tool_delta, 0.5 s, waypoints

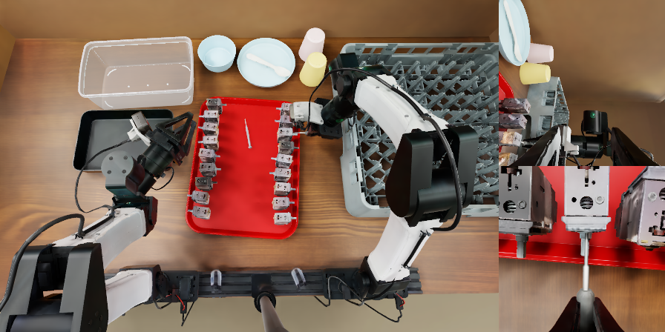R 171 717 332, -32 95 -2, 1 2 100, 10. L -134 577 293, 57 1 82, 0 -100 1, 34. Camera 787, 0 95 31, 100 0 0

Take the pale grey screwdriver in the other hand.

R508494439487514527490 L500500500500500500501
